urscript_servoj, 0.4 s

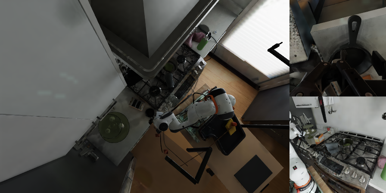R joints 4 -3 65 -136 -22 139 89, 231 466 69, 31 -1 -95, 6 100 1, 44. Camera 247 560 1503, 14 -11 -98, -62 -78 0
servoj([0.0680, -0.0462, 1.1329, -2.3714, -0.3899, 2.4220, 1.5500])
rq_move(127)

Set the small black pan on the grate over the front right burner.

servoj([0.0571, -0.0102, 1.1489, -2.3889, -0.4521, 2.4349, 1.5945])
